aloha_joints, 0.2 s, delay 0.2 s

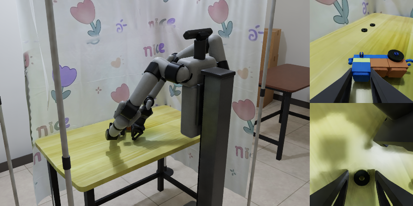R joints -66 -22 -124 -62 110 13 17, 315 179 16, 19 34 -92, 87 -50 0, 43. L joints -8 50 -38 -76 34 -33 -41, 445 162 33, 48 -84 -25, -87 -49 -1, 30. Camera -1048 1182 848, 71 -61 -34, -65 -76 0
[-0.135, 0.864, -0.658, -1.324, 0.601, -0.569, -0.709, 0.33, -1.156, -0.387, -2.158, -1.084, 1.915, 0.224, 0.301, 0.48]

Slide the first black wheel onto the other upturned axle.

[-0.135, 0.864, -0.658, -1.324, 0.601, -0.569, -0.709, 0.00, -1.147, -0.381, -2.144, -1.076, 1.911, 0.245, 0.294, 0.49]
